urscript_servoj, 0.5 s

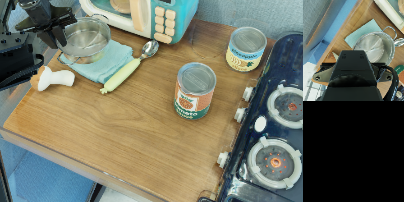R joints 37 29 -12 -16 72 2, 349 214 79, 12 -20 -97, 63 -74 23, 8. Camera 33 -148 594, 46 25 -85, 48 -88 0
servoj([0.6489, 0.5110, -0.2061, -0.2763, 1.2631, 0.0332])
rq_move(217)

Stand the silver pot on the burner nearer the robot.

servoj([0.4972, 0.1086, 0.2644, -0.2796, 1.1345, -0.0759])
rq_move(255)
